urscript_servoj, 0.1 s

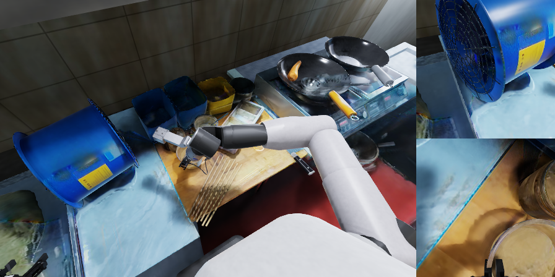R joints 79 33 -86 -97 124 54 -56, 487 -45 75, 38 14 -91, 56 -82 10, 4. L joints 27 41 -56 -119 -17 57 -67, 361 433 184, 73 -30 -61, -36 -93 3, 70. Camera 113 58 746, 51 -29 -81, -49 -87 0
servoj([1.3720, 0.5772, -1.5093, -1.6932, 2.1664, 0.9375, -0.9795]) # right
rq_move(241) # right
servoj([0.4723, 0.7232, -0.9815, -2.0713, -0.2885, 0.9968, -1.1775]) # left
rq_move(0) # left

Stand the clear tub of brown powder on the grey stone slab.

servoj([1.4247, 0.5666, -1.5260, -1.7092, 2.2265, 0.9244, -1.0064]) # right
rq_move(255) # right
